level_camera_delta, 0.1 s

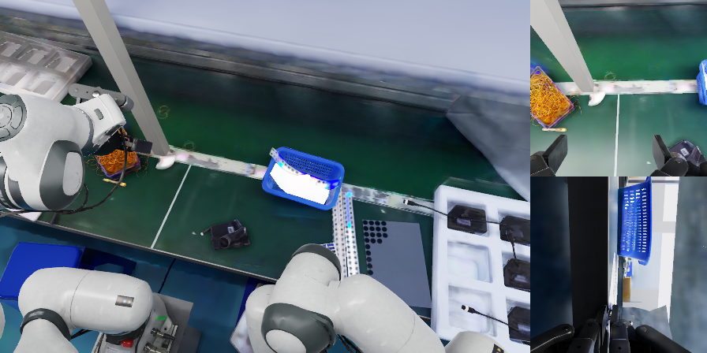R 172 1074 175, 24 0 97, 0 -100 0, 9. L -322 682 465, 12 87 47, 97 0 -26, 89. Camera 1076, 0 88 48, 100 0 0

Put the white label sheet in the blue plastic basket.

R500500500500500500491
